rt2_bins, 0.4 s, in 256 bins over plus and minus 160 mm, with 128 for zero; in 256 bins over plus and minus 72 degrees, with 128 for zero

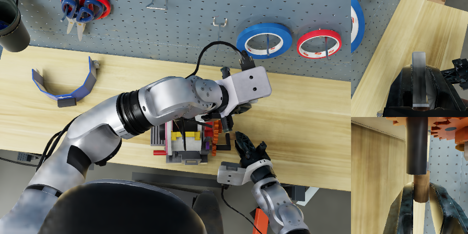R 249 -149 73, 76 45 -47, 49 7 87, 15. L 291 -132 227, 25 -63 -73, -93 -36 -1, 13. Camera 105 -19 811, 23 3 -97, 14 -99 0

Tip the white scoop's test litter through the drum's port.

0 128 128 128 128 128 128 228 125 129 129 114 124 128 255
